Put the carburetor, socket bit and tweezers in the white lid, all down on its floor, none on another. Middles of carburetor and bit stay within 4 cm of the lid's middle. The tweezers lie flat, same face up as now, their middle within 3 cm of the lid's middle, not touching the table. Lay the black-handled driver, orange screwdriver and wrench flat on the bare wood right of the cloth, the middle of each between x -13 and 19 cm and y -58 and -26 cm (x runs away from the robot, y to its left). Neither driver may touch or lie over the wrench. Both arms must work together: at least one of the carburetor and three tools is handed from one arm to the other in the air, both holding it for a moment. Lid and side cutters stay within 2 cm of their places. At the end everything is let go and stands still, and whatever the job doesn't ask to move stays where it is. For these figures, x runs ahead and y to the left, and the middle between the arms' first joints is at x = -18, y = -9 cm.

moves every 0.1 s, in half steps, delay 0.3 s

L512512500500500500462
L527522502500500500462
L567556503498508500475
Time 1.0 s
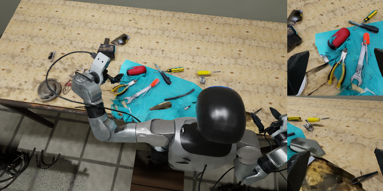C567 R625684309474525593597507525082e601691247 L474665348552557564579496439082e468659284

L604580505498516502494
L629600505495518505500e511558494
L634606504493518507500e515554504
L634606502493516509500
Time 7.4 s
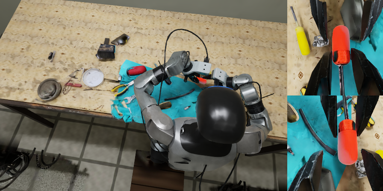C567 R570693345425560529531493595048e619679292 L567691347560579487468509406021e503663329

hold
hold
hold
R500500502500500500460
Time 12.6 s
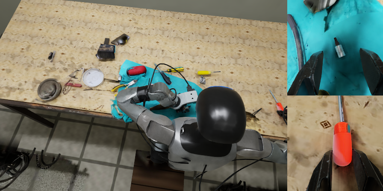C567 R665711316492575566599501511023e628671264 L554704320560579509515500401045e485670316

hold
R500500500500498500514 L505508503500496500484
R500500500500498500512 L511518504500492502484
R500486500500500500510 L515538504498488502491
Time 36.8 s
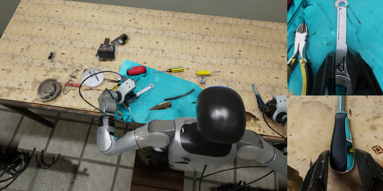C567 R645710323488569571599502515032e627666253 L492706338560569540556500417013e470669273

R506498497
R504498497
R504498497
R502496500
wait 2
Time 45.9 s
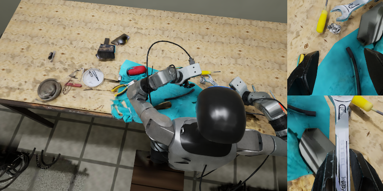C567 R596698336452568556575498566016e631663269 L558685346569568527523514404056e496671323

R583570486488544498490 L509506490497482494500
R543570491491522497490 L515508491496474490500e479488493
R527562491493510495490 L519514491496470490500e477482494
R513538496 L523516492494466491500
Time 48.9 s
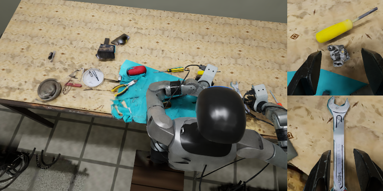C567 R624705332486575565598499522027e629666259 L578703356533567566589501454049e517676326

R496484501 L499502504
R496494501
R496498501
R496496501
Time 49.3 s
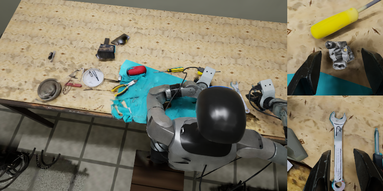C567 R624696332485575564598500522027e631661260 L578709357533568566589502454049e517680324

R498496500
R498498500
hold
hold
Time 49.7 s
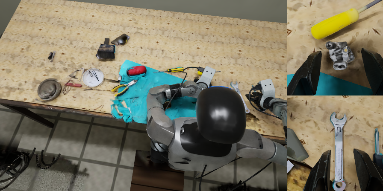C567 R624695332485575565598501522027e631661260 L578709357533568566589501454049e517680324

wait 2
L500504500500500500460
L500506500500500500460
L500504500502500500466
L500504500500500500470
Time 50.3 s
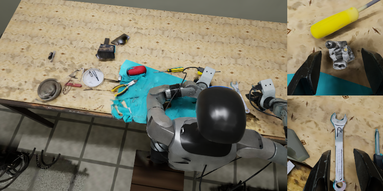C567 R624695332485575565598501522027e631661260 L578709356533568565589501454042e517680324

L500504498500500502470
L500504498500500502470
L500478498
L500450498500502500490
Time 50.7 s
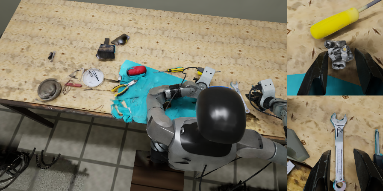C567 R624695332485575565598501522027e631661260 L578709357534567566589501454031e517680324

L468410503499506492490
L437384512501506484490e437470510
L388414519501504484490e391486488
L369448516503506481490
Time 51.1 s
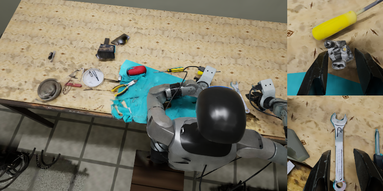C567 R624695332485575565598501522027e631661260 L577705357534568565588501453031e515679324

L344474526506500485490
L356474522506500485490
L354474524506494487490
L347472530508486488490
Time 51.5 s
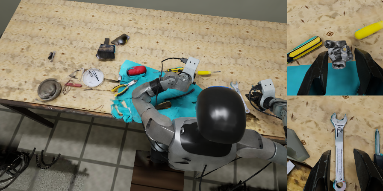C567 R623695332485575565598501522027e631661260 L555695361538566565589495454031e497676321

L346470526511480490490
L346470524511476492490
L342466522513468496490e465472423
L339460519514464498490e477484433
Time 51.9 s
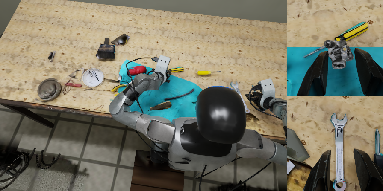C567 R623695332485575565598501522027e631661260 L527696363537566566591489460031e477671305

L333462509511460502490
L328466502509458505490
L325466497507454507490
L324474489503452508490
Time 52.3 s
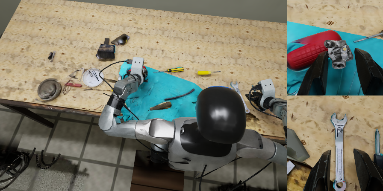C567 R623695332485575565598501522027e631661260 L499697363525565572597487478031e470666291

L323480485500450510486
L320488481498446511500
L329510482494444511500
L500500500500500500500
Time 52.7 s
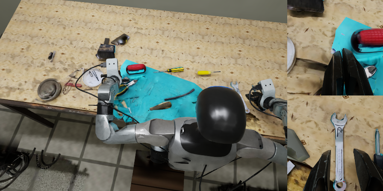C567 R623695332485575565598501522027e631661260 L469694361502565576599491505000e469665284

L500500500500500500500
L512490502
L474490500500492502500
L490490502
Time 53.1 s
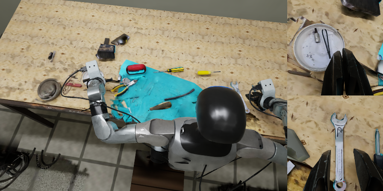C567 R623695332485575565598501522027e631661260 L452696359486567573597494524000e469663284

L494490503
L496490503
L496490503
L496492503
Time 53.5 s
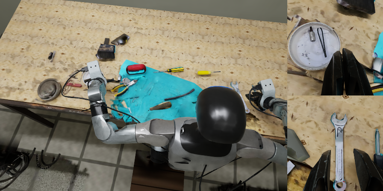C567 R623695332485575565598501522027e631661260 L451696359486567573596493525000e469663283

L496494501
hold
hold
hold
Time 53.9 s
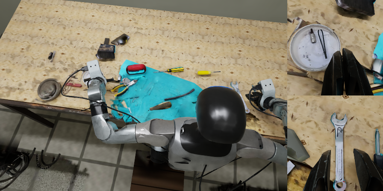C567 R623695332485575565598501522027e631661260 L451695359485566573597494525000e469663284

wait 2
L514502500500500500540
L530502497500500500540
L538502498503520504540
L534502498505538505522
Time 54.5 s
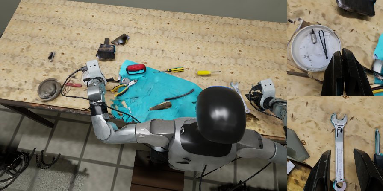C567 R623695332485575565598501522027e631661260 L450694359485566573597494525005e469663283

L523500502508552509508
L524494508510558511500
L526498510508564511500
L527506506502566510500
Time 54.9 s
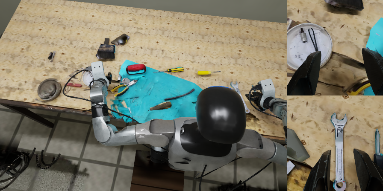C567 R623695332485575565598501522027e631661260 L456695359497565576600495508051e468662282

L533512503494568511500
L532516499486568512500
L529522491476562516500
L521528480469554519500
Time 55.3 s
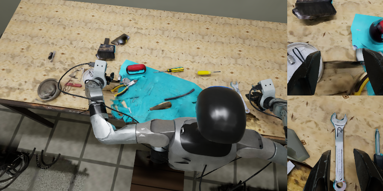C567 R623695332485575565598501522027e631661260 L462693361524562574595501468051e469659285

L515536471463550524500
L513540465462548527500
L509540466463554533500
L509540466463558536500
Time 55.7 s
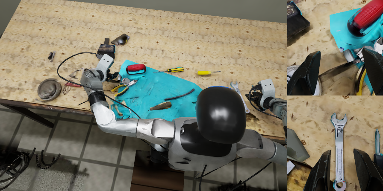C567 R623695332485575565598501522027e631661260 L469693362543572555576505435051e470657295

L505540471467558536500
L500534474471554535500
L501528480479546530500
L501526480482542527500
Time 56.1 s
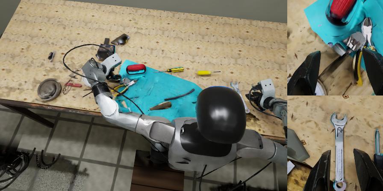C567 R623695332485575565598501522027e631661260 L472696360543585531552505415051e473657303

L504522485487532518500
L505512493492526512500
L505512493493514505500
L506508497496508503500
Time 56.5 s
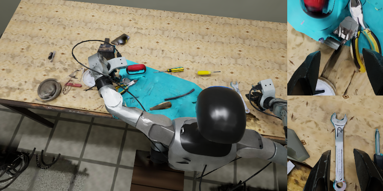C567 R623695332485575565598501522027e631661260 L472699357532594511526503403051e476656309

L506506499
L507500503
L505500503
L503500504
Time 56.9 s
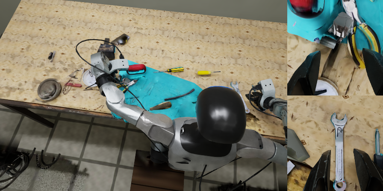C567 R623695332485575565598501522027e631661260 L472700356529596505517500401051e477654311

L505500503
L503500504
L504500501
hold
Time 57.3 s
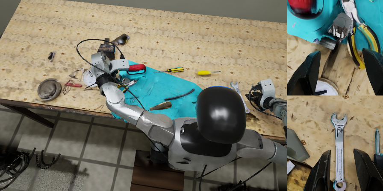C567 R623695332485575565598501522027e631661260 L472700356529596505517500401051e477654311

hold
hold
hold
L506504501498508502493
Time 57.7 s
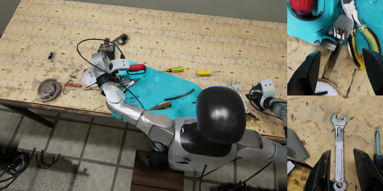C567 R623695332485575565598501522027e631661260 L473700356529596505516500401051e477654311

L514508502499516506493
L527522502498538514495
L537534502499554520500
L535542502499548516500
L527544504500532512500
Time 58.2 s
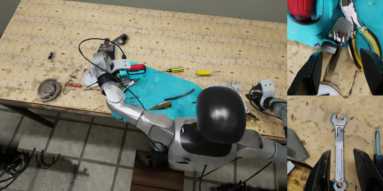C567 R623695332485575565598501522027e631661260 L475701357528596503511500401045e478655311

L514534502499514506500
L506524499499506504500
L502512500
L500506500
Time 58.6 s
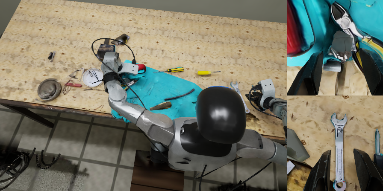C567 R623695332485575565598501522027e631661260 L480708357520598497487500401045e479657313

L500504500
L500504498
hold
hold
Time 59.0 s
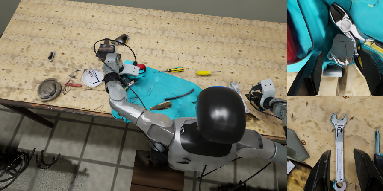C567 R623695332485575565598501522027e631661260 L480710357519598497485500401045e479658313

L500502498500500500460
L500500500500500500460
L500498502502500500470
L500498502500500500471
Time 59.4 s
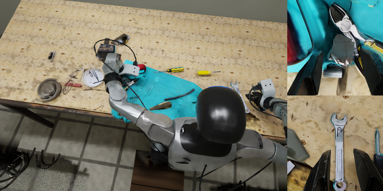C567 R623695332485575565598501522027e631661260 L480710357519598496485499401038e479658313

L502498502500500500471
L500498500500500500471
L502482500
L500468500
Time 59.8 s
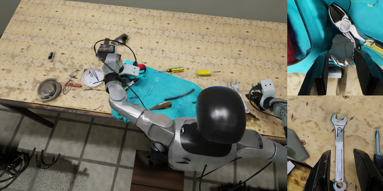C567 R623695332485575565598501522027e631661260 L480710357519598496485499401030e479658313

L500448502506486499490
L501440506510470496490
L502444510515450495490
L501454516521438494490
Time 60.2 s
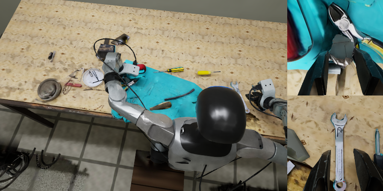C567 R623695332485575565598501522027e631661260 L480707357518598497486499401030e479656312

L493462519524430496490
L489466520522426496490
L480468526522422496490
L472472525520420499490
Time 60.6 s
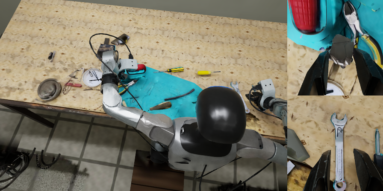C567 R623695332485575565598501522027e631661260 L477698358516598514522510403030e475650306

L460476527520418499490
L454478526520418501490
L447486523520418499490
L439488520520416499490
